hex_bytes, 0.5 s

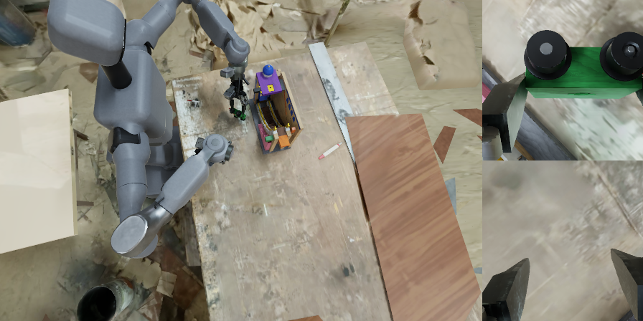R -64 976 306, 7 97 25, 31 -26 92, 60. L -11 1002 540, 1 87 -49, -77 33 56, 70. Camera 1088, 1 96 26, 100 -1 0

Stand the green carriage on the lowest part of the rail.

80480380180080080051477D7297C775A433A88AC2
